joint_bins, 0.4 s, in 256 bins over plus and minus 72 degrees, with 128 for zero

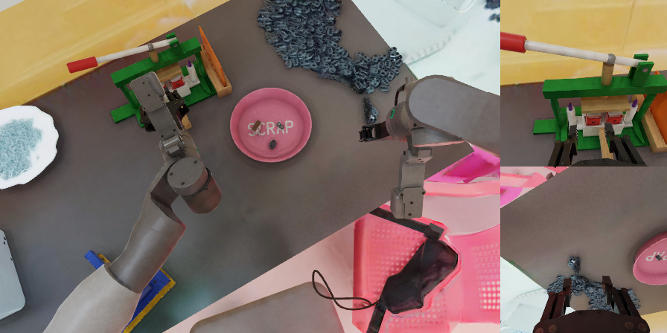R joints 119 75 -129 -116 -27 -29 64, 389 -332 132, 27 -8 -96, 25 97 -1, 39. L joints -43 10 61 -82 -64 15 67, 611 30 120, 91 9 -40, 12 -99 4, 35. Camera 168 -52 855, 32 -5 -95, -32 -95 -6

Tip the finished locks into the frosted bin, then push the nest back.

128 128 128 128 128 128 128 140 132 122 128 136 134 127 125 127
